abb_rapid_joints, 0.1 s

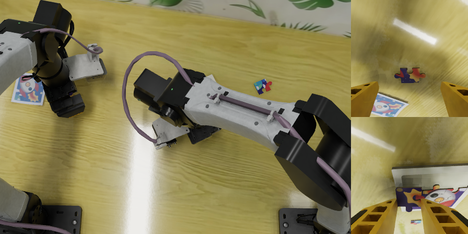R joints 57 114 79 -61 16 -57, 224 -52 29, 17 -23 -96, 90 43 6, 29. L joints -11 100 62 -53 1 55, 288 255 34, -1 0 -100, -91 -41 1, 84. Camera -6 -9 857, 27 2 -96, 1 -100 -2
T_ROB_R: MoveAbsJ [56.9,114.2,78.8,-60.8,16.2,-57.1], vmax, fine, tool0;
T_ROB_R: g_MoveTo 29.0;
T_ROB_L: MoveAbsJ [-10.8,99.7,62.4,-53.5,0.6,55.3], vmax, fine, tool0;
T_ROB_L: g_MoveTo 84.1;

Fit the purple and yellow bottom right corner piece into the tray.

T_ROB_R: MoveAbsJ [57.5,114.4,81.8,-61.4,17.2,-57.4], vmax, fine, tool0;
T_ROB_R: g_MoveTo 22.4;
